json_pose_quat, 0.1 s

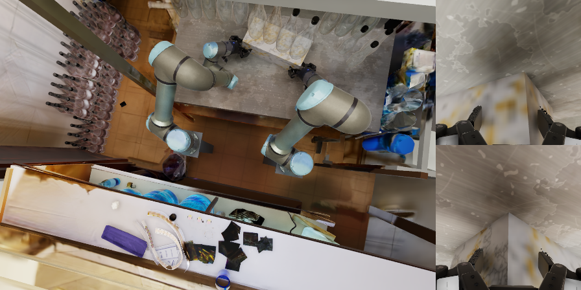R 563 -242 57, 65 33 -69, -46 89 0, 71. L 646 66 54, 52 -57 -64, 73 68 0, 72. Camera -26 -5 1282, 4 11 -99, 19 -98 -10
{"right": {"position": [0.563, -0.242, 0.057], "rotation": [0.385, -0.217, 0.892, 0.094], "gripper": 0.071}, "left": {"position": [0.646, 0.066, 0.054], "rotation": [0.391, 0.361, 0.829, -0.172], "gripper": 0.072}}

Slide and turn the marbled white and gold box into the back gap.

{"right": {"position": [0.574, -0.245, 0.059], "rotation": [0.389, -0.235, 0.885, 0.101], "gripper": 0.070}, "left": {"position": [0.645, 0.060, 0.056], "rotation": [0.393, 0.347, 0.836, -0.166], "gripper": 0.071}}
